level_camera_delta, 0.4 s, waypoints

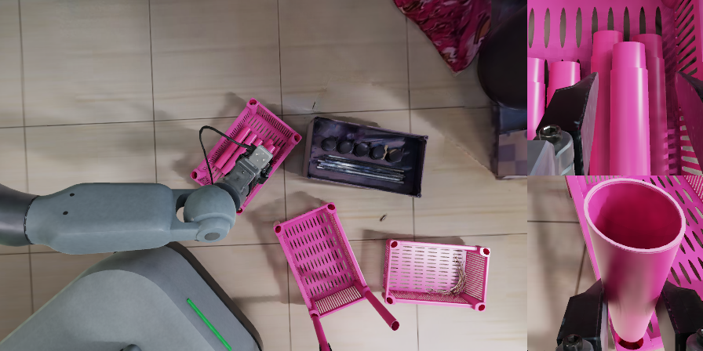R 158 575 -441, -13 54 83, 99 0 16, 22. L 10 665 59, 36 82 44, 78 -1 -63, 36. Camera 750, 0 100 0, 100 0 0

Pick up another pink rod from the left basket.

R501502498500500500478 L500545503500500501501
